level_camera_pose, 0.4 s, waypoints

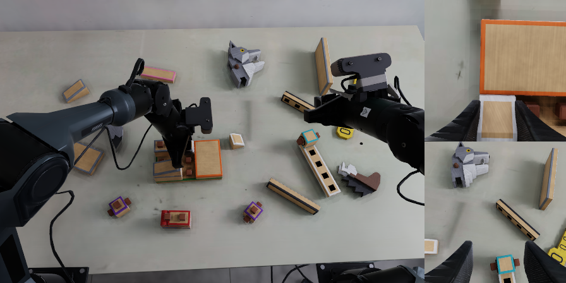R 238 485 325, -13 72 69, 98 0 19, 42. L -45 673 319, 27 96 2, 8 0 -100, 30. Camera 717, 2 90 44, 100 -2 0
R559621331487572569598500519042 L489668330527596502508500400030

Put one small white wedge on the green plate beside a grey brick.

R559621331487572568598500519044 L488672328525597500508498400000
